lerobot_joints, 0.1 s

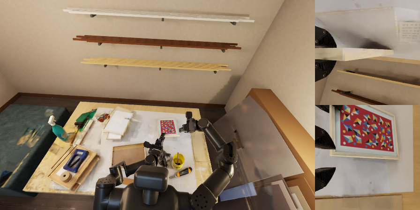R joints -94 -49 84 -76 -138 59 -51, 587 -248 201, 39 10 -92, 6 -99 -9, 34. L joints -38 12 -70 -92 135 -50 10, 594 -82 104, 90 -33 -28, 32 6 95, 19. Camera -122 -14 1241, 70 1 -71, 5 -100 4
{"right_j1.pos": -93.5, "right_j2.pos": -48.9, "right_j3.pos": 83.7, "right_j4.pos": -76.0, "right_j5.pos": -138.1, "right_j6.pos": 58.9, "right_j7.pos": -51.0, "right_grip.pos": 32, "left_j1.pos": -37.6, "left_j2.pos": 12.1, "left_j3.pos": -69.7, "left_j4.pos": -92.1, "left_j5.pos": 135.2, "left_j6.pos": -50.4, "left_j7.pos": 10.4, "left_grip.pos": 18}

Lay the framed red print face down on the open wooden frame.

{"right_j1.pos": -89.1, "right_j2.pos": -64.5, "right_j3.pos": 78.6, "right_j4.pos": -91.2, "right_j5.pos": -133.5, "right_j6.pos": 54.7, "right_j7.pos": -37.5, "right_grip.pos": 42, "left_j1.pos": -38.8, "left_j2.pos": 13.0, "left_j3.pos": -72.2, "left_j4.pos": -92.4, "left_j5.pos": 137.2, "left_j6.pos": -51.6, "left_j7.pos": 6.3, "left_grip.pos": 0}
